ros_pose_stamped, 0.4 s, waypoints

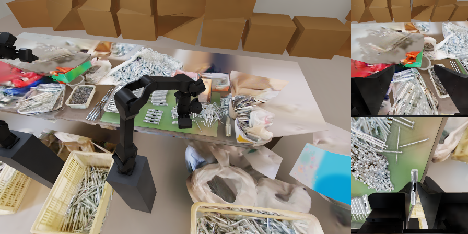R 268 -513 61, 1 1 -100, -96 -27 -1, 10. L 355 311 263, 75 0 -66, 0 -100 -1, 85. Camera -261 -587 723, 63 13 -76, 21 -98 0
right_pose: {position: {x: 0.2682, y: -0.5131, z: 0.0610}, orientation: {x: -0.798, y: 0.603, z: 0.000, w: 0.008}}
right_gripper: {position: 0.0101}
left_pose: {position: {x: 0.3550, y: 0.3114, z: 0.2635}, orientation: {x: -0.912, y: 0.003, z: -0.410, w: 0.002}}
left_gripper: {position: 0.0850}

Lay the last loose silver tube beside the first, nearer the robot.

right_pose: {position: {x: 0.3177, y: -0.4723, z: 0.0610}, orientation: {x: -0.782, y: 0.623, z: 0.010, w: 0.003}}
right_gripper: {position: 0.0009}
left_pose: {position: {x: 0.3549, y: 0.3116, z: 0.2638}, orientation: {x: -0.912, y: 0.003, z: -0.411, w: 0.002}}
